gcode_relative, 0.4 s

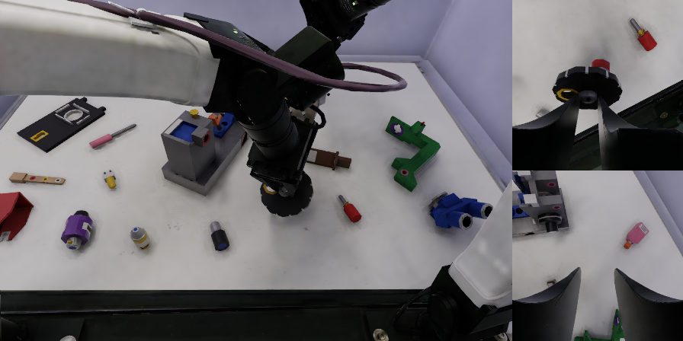R 462 -167 214, 58 48 -65, 76 -61 23, 44. L 210 -92 102, 32 -34 -88, -47 -87 17, 24. Camera -85 -25 483, 64 -4 -76, -3 -100 3

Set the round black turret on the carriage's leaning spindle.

T1 G91 G1 X0.0 Y0.0 Z0.0 A0.0 B0.0 C0.0 S44.0
T2 G91 G1 X-2.1 Y12.0 Z13.6 A0.2 B-2.9 C-1.7 S0.0
